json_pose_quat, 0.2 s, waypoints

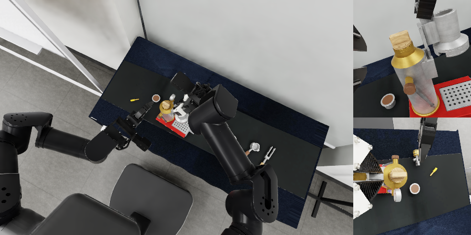R 521 48 259, 0 41 -91, 99 -13 -6, 12. L 479 170 231, 82 -8 -56, -51 34 -79, 25. Camera 273 -83 1174, 22 12 -97, 45 -89 -1
{"right": {"position": [0.521, 0.048, 0.259], "rotation": [0.159, -0.741, -0.638, -0.135], "gripper": 0.012}, "left": {"position": [0.479, 0.170, 0.231], "rotation": [0.363, -0.491, 0.734, -0.297], "gripper": 0.025}}

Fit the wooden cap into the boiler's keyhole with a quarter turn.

{"right": {"position": [0.519, 0.048, 0.252], "rotation": [0.165, -0.742, -0.637, -0.129], "gripper": 0.000}, "left": {"position": [0.479, 0.171, 0.231], "gripper": 0.026}}
